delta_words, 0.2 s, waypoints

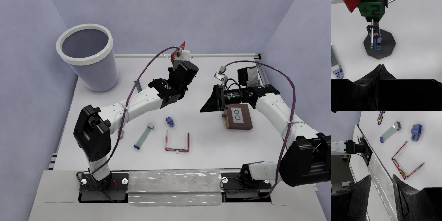R 157 639 367, -89 43 14, 45 79 42, 35. L 57 617 503, 12 45 88, 99 0 -13, 0. Camera 851, 0 87 49, 100 0 0

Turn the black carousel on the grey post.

R right 0 tipaway 0 open 1 L right 3 down 1 away 2 tipnear 4 tipleft 1
